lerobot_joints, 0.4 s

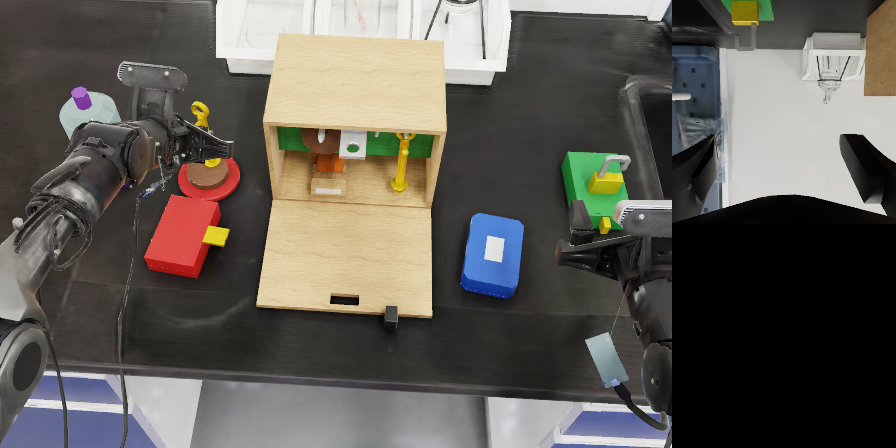R joints 0 90 -46 -1 -22 1, 461 -306 221, 96 -1 -27, 1 100 -1, 88. L joints -7 127 -106 0 26 0, 607 228 146, 73 -9 -68, 13 99 0, 41. Camera 17 -17 816, 56 4 -82, 7 -100 0
{"right_j1.pos": -0.1, "right_j2.pos": 90.1, "right_j3.pos": -45.7, "right_j4.pos": -0.6, "right_j5.pos": -21.8, "right_j6.pos": 0.8, "right_grip.pos": 100, "left_j1.pos": -7.4, "left_j2.pos": 126.7, "left_j3.pos": -105.7, "left_j4.pos": -0.2, "left_j5.pos": 26.5, "left_j6.pos": -0.4, "left_grip.pos": 46}

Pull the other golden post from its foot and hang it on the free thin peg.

{"right_j1.pos": -0.1, "right_j2.pos": 90.1, "right_j3.pos": -45.8, "right_j4.pos": -0.6, "right_j5.pos": -21.8, "right_j6.pos": 0.8, "right_grip.pos": 100, "left_j1.pos": -7.6, "left_j2.pos": 131.1, "left_j3.pos": -110.9, "left_j4.pos": 0.9, "left_j5.pos": 27.3, "left_j6.pos": -1.6, "left_grip.pos": 45}
